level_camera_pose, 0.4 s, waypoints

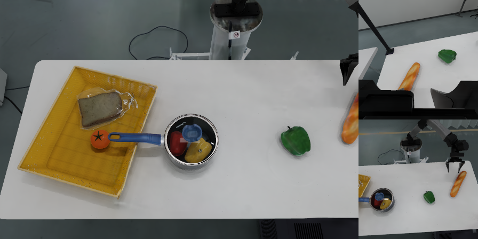R 597 733 459, -8 53 -85, -98 11 17, 74. Camera 853, 0 91 41, 100 0 0
R649683365492553415402511517074

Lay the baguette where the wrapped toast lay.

R665688371486548414408526530074
